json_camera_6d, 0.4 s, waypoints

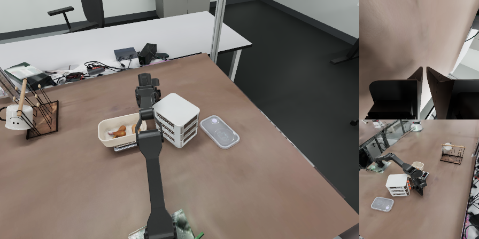R -109 -113 1042, 20 -7 98, -11 -99 -5, 7. Camera 736, 0 -67 -74
{"arm": {"position": [-0.109, -0.113, 1.042], "rotation": [-0.973, 0.100, 0.209, -0.113, -0.992, -0.052], "gripper": 0.007}}

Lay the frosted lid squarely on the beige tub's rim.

{"arm": {"position": [-0.119, -0.120, 1.032], "rotation": [-0.978, 0.081, 0.194, -0.094, -0.994, -0.061], "gripper": 0.007}}
